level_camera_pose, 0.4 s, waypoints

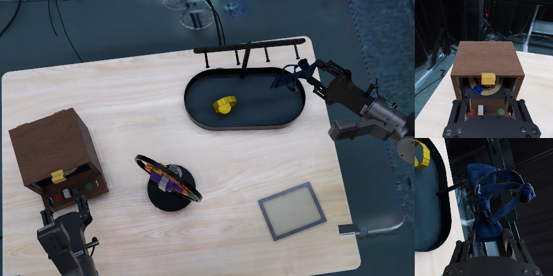R 243 978 461, -74 13 66, 18 -91 37, 43. L -293 964 175, -36 26 90, 93 0 37, 48. Camera 1121, 0 95 30, 100 0 0
R561745365426513566518409537043 L427741294464526590593500537048

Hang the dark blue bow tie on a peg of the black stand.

R560745372426511567519408535000
